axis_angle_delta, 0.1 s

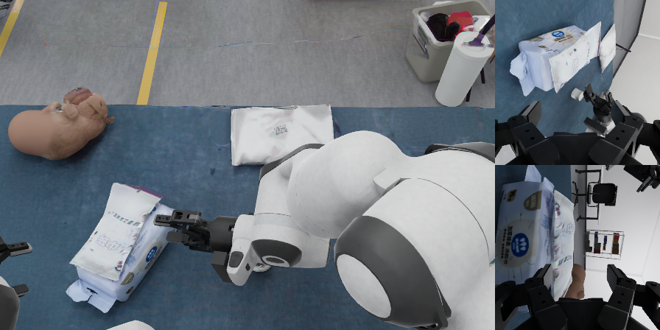R 337 196 162, 18 96 -21, 1 21 98, 66. L 218 429 221, 49 -71 -51, 53 -22 82, 85. Camera -107 14 1068, 56 2 -83, 4 -100 0

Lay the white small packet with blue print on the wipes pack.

right position: -0.5 -1.5 3.9; rotation: -0.29 -0.82 -0.49 0.2; gripper: 8.5
left gripper: 8.5
